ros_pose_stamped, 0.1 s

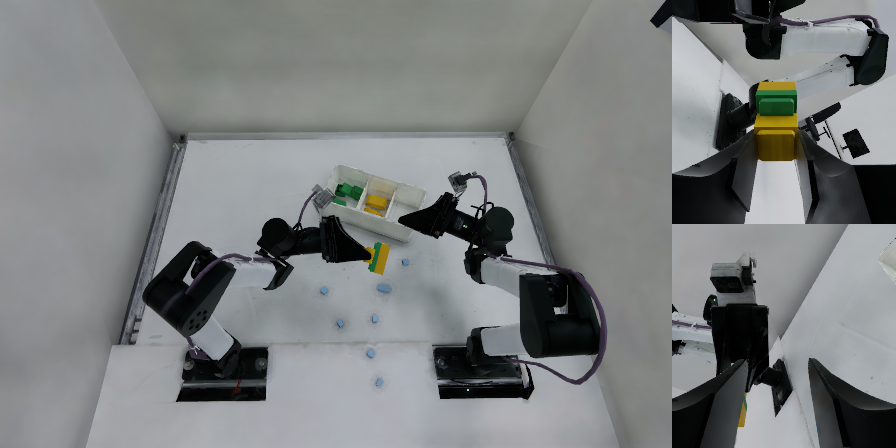R 279 -125 232, 43 90 10, 49 -14 -86, 49. L 190 -28 235, 0 -99 17, -49 15 86, 31. Camera -179 38 963, 52 0 -86, -1 -100 0
right_pose: {position: {x: 0.2785, y: -0.1253, z: 0.2316}, orientation: {x: -0.671, y: -0.029, z: -0.348, w: 0.654}}
right_gripper: {position: 0.0493}
left_pose: {position: {x: 0.1896, y: -0.0281, z: 0.2349}, orientation: {x: 0.624, y: -0.160, z: 0.193, w: 0.740}}
left_gripper: {position: 0.0313}

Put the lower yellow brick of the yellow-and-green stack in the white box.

right_pose: {position: {x: 0.2693, y: -0.1345, z: 0.2356}, orientation: {x: -0.667, y: -0.048, z: -0.346, w: 0.658}}
right_gripper: {position: 0.0676}
left_pose: {position: {x: 0.2258, y: -0.0270, z: 0.2443}, orientation: {x: 0.612, y: -0.190, z: 0.188, w: 0.744}}
left_gripper: {position: 0.0000}
